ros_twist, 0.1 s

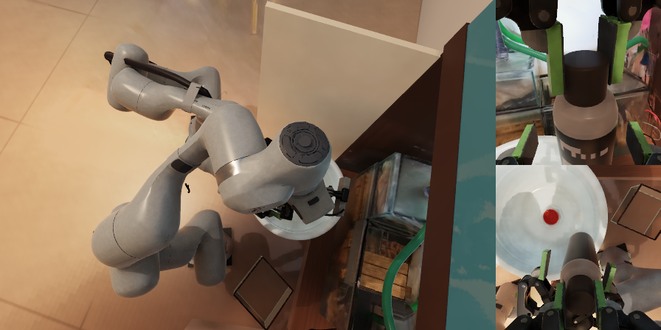R 250 -197 643, 10 -4 -99, -30 -95 1, 30. L 263 -203 570, 84 -54 -10, -54 -84 0, 88. Camera 137 -314 1310, 1 30 -95, 100 -5 0

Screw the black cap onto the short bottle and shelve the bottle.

right_twist: {linear: {x: 0.000, y: 0.000, z: 0.000}, angular: {x: 0.00, y: 0.00, z: 0.00}}
right_gripper: {position: 0.000}
left_twist: {linear: {x: 0.000, y: 0.000, z: 0.000}, angular: {x: 0.00, y: 0.00, z: 0.00}}
left_gripper: {position: 0.088}
